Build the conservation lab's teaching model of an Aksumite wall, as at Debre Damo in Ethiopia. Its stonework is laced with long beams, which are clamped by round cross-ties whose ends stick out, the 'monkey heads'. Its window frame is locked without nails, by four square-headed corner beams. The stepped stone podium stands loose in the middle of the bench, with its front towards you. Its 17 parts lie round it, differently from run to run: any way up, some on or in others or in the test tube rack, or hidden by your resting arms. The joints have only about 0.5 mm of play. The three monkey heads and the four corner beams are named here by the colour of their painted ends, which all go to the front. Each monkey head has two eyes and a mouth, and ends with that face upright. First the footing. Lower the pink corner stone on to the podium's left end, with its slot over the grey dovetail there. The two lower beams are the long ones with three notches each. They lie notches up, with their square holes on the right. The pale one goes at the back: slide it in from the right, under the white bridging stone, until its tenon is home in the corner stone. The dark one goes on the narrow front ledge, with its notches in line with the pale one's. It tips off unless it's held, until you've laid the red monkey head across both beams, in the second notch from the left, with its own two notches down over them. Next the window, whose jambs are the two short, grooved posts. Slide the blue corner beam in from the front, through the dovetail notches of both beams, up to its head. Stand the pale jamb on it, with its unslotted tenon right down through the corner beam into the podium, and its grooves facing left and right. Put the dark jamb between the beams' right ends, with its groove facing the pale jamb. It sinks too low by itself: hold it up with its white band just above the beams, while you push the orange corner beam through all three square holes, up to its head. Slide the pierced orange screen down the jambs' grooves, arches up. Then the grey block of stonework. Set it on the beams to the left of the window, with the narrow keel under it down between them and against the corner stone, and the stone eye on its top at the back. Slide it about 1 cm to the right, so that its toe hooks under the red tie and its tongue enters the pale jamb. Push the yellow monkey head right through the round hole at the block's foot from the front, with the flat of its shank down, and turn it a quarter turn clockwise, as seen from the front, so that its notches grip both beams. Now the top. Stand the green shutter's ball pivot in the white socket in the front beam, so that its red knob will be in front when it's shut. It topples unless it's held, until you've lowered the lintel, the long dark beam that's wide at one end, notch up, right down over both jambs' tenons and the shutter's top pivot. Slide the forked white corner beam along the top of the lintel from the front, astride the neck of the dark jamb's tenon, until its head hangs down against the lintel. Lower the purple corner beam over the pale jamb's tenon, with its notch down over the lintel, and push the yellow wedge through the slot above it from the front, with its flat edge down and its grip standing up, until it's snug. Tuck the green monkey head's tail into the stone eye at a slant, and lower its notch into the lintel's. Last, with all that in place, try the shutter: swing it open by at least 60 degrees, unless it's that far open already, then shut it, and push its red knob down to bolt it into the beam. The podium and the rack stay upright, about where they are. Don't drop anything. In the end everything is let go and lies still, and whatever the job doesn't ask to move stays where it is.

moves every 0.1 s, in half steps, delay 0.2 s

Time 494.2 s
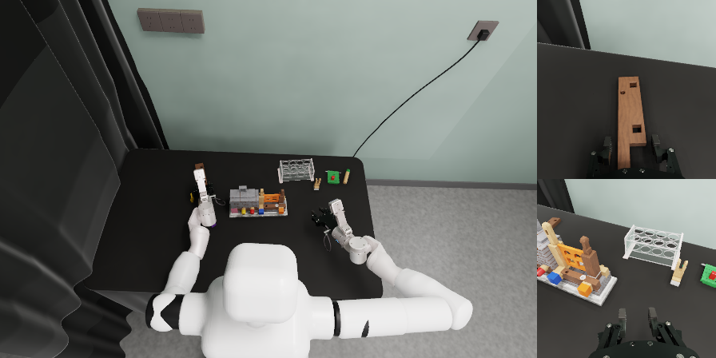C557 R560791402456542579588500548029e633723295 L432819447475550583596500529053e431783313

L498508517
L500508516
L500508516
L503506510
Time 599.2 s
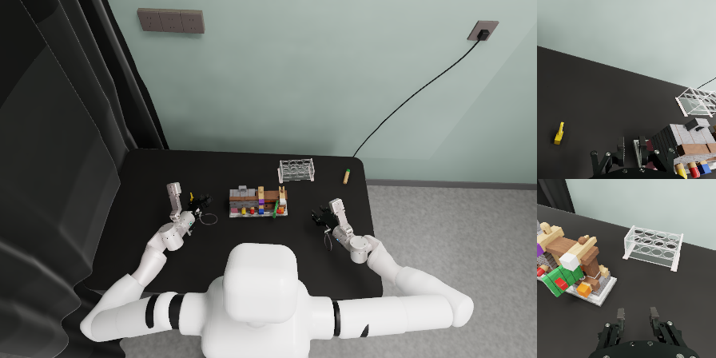C557 R561791402456542579587500549033e633721296 L442787414526543587591459493019e385758287

L455530517500502526500
L462536517499502521500
L459546522500502526500
L456554522499502524500
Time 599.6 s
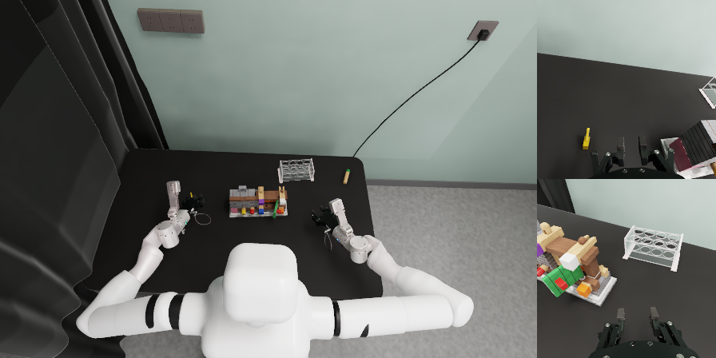C557 R561791402456542579587500549033e633721296 L435793417521546586596474491019e384756289

L474534515498500514500
L480528513499500511500
L483528514501502512500
L481532512499500511500
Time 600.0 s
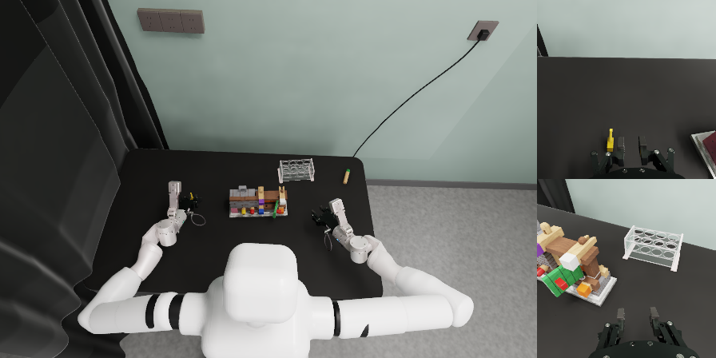C557 R561791402456542579587500549033e633721296 L428801421515549586599488490019e384756292

L485526510499500508500
L487520510501500507500
L491516507499500506500
L495514507501500504500
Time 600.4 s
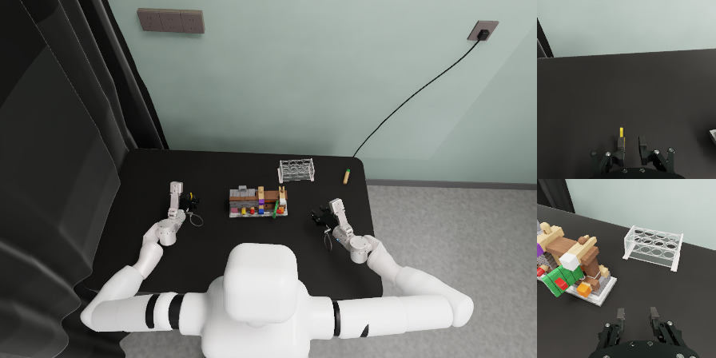C557 R561791402456542579587500549033e633721296 L424806423511550586599495489019e385757293

L492512506501500504500
L494514505498500504500
L492512506499500506500
L497508505
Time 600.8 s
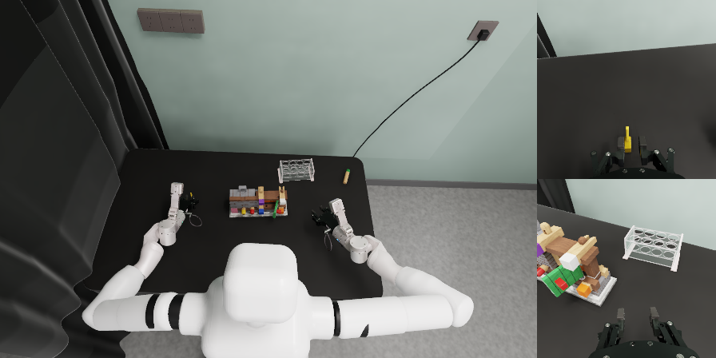C557 R561791402456542579587500549033e633721296 L422809424510550586599499489019e386758294

L500506503
hold
hold
hold
